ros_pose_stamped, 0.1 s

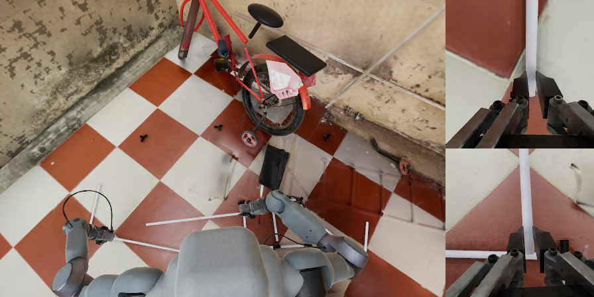R 305 -103 96, 5 53 -84, 100 2 7, 11. L 267 616 15, -3 -12 -99, -96 28 -1, 11. Camera 38 -12 1492, 43 -3 -90, -11 -99 -2
right_pose: {position: {x: 0.3051, y: -0.1033, z: 0.0955}, orientation: {x: -0.665, y: -0.692, z: -0.218, w: 0.175}}
right_gripper: {position: 0.0111}
left_pose: {position: {x: 0.2671, y: 0.6156, z: 0.0146}, orientation: {x: 0.597, y: -0.800, z: 0.038, w: 0.047}}
left_gripper: {position: 0.0106}

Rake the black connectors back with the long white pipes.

right_pose: {position: {x: 0.2729, y: -0.1597, z: 0.0927}, orientation: {x: -0.673, y: -0.676, z: -0.234, w: 0.188}}
right_gripper: {position: 0.0000}
left_gripper: {position: 0.0000}
